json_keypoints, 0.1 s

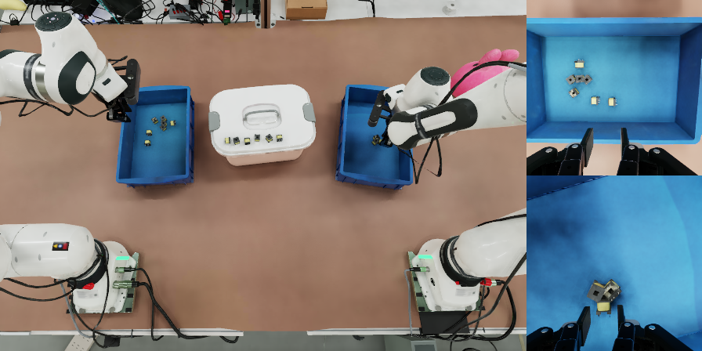R 414 -402 40, 0 0 -100, 92 -40 0, 33. L 418 439 212, -1 0 -100, -100 -6 1, 34. Camera -87 23 1040, 35 0 -94, 0 -100 -1
{"right": {"points": [413.7, -401.8, 159.5, 389.5, -391.3, 39.5, 438.2, -412.3, 39.6]}, "left": {"points": [419.1, 439.5, 331.9, 391.3, 437.7, 212.2, 444.8, 440.8, 211.7]}}

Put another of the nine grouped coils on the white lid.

{"right": {"points": [412.6, -401.7, 150.7, 388.6, -391.4, 30.6, 437.0, -412.2, 30.7]}, "left": {"points": [419.0, 439.6, 331.8, 391.2, 437.8, 212.1, 444.5, 440.8, 211.6]}}
